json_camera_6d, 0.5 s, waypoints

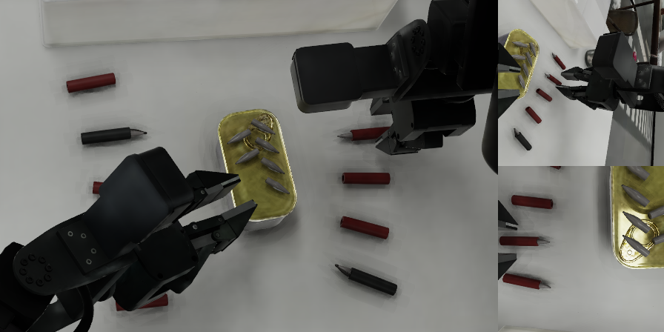R 131 -40 927, -18 24 95, -14 -97 22, 24. L -18 30 805, 67 -28 69, 54 82 -19, 18. Camera 856, 17 -34 -93
{"right": {"position": [0.131, -0.040, 0.927], "rotation": [-0.973, 0.092, -0.211, -0.138, -0.966, 0.217], "gripper": 0.024}, "left": {"position": [-0.018, 0.030, 0.805], "rotation": [0.506, -0.504, -0.700, 0.545, 0.816, -0.194], "gripper": 0.018}}

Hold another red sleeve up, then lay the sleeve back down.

{"right": {"position": [0.128, -0.034, 0.943], "rotation": [-0.973, 0.090, -0.213, -0.137, -0.966, 0.217], "gripper": 0.024}, "left": {"position": [-0.019, 0.029, 0.804], "rotation": [0.503, -0.505, -0.701, 0.549, 0.814, -0.192], "gripper": 0.018}}
